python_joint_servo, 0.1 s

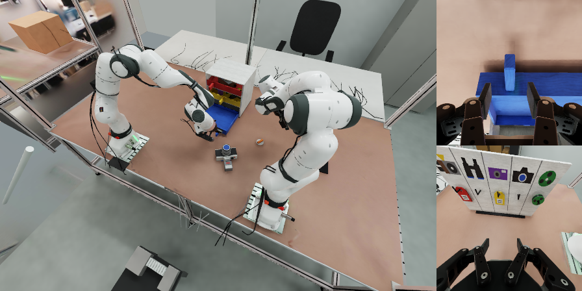R joints 39 -6 -13 -139 -39 113 128, 431 -461 212, 7 -58 -81, -99 -17 3, 72. L joints -47 27 -21 -118 67 140 64, 298 -32 84, 52 -5 -85, 7 100 -2, 45. Camera -466 -403 1069, 53 25 -81, 43 -90 0
right.servo_j([0.679, -0.109, -0.225, -2.418, -0.675, 1.977, 2.230])
right.gripper.move(0.072)
left.servo_j([-0.824, 0.475, -0.372, -2.062, 1.161, 2.452, 1.110])
left.gripper.move(0.045)

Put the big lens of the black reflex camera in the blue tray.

right.servo_j([0.718, -0.189, -0.193, -2.460, -0.560, 1.961, 2.182])
left.servo_j([-0.810, 0.471, -0.389, -2.061, 1.099, 2.436, 1.165])
